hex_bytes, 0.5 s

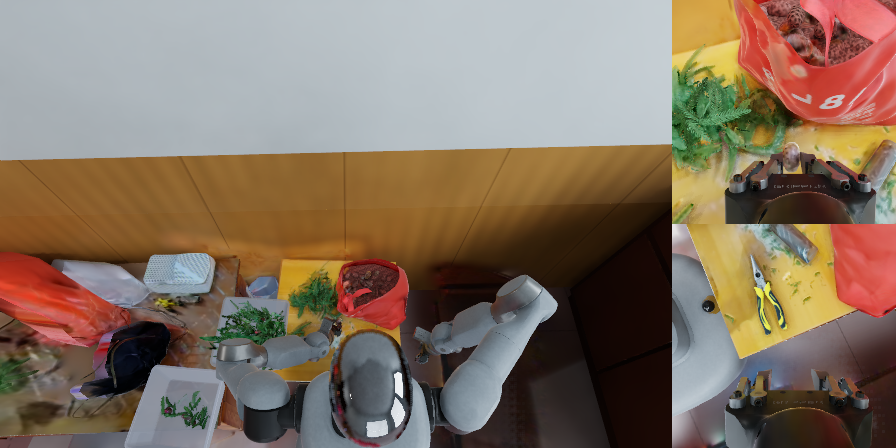R 296 1540 390, -15 98 8, 42 0 91, 48. L -32 1630 563, 27 77 58, 90 0 -43, 21. Camera 1658, -2 83 56, 100 3 0

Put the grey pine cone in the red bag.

80080080080080080087499380F26A79D7D686FFFF
